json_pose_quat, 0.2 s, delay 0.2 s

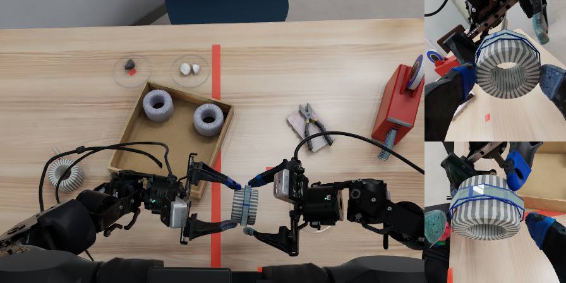R 183 -53 137, 6 91 -41, 99 -11 -10, 80. L 186 -27 139, -13 -99 0, -83 11 -54, 62. Camera -1 -11 865, 39 3 -92, 2 -100 -3
{"right": {"position": [0.183, -0.053, 0.137], "rotation": [0.393, -0.645, -0.539, -0.373], "gripper": 0.080}, "left": {"position": [0.186, -0.027, 0.139], "rotation": [0.377, 0.300, -0.642, 0.597], "gripper": 0.062}}

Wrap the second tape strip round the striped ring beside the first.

{"right": {"position": [0.192, -0.083, 0.166], "rotation": [0.378, -0.666, -0.520, -0.378]}, "left": {"position": [0.191, -0.019, 0.138], "rotation": [0.368, 0.349, -0.634, 0.584], "gripper": 0.046}}
